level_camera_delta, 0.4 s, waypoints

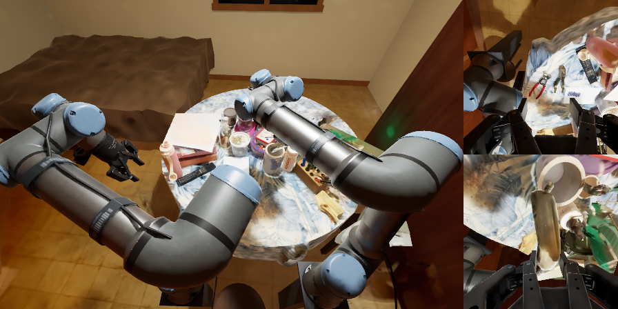R 238 645 613, 47 87 -17, 47 -8 88, 35. L -338 585 413, 38 92 0, -1 0 100, 63. Camera 937, -1 77 64, 100 2 0

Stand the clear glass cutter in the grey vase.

R492506556483463462465 L500500500500500500499
